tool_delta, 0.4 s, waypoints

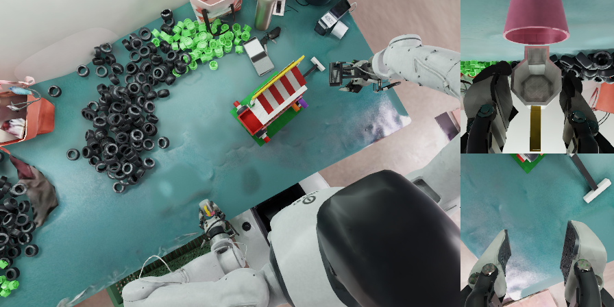R 380 1006 289, -34 94 1, 2 0 100, 50. L -94 1188 -166, -35 67 65, -88 0 -47, 43. Camera 1265, 0 100 4, 100 0 0

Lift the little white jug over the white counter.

R501500499500500500501 L476493481500500500457
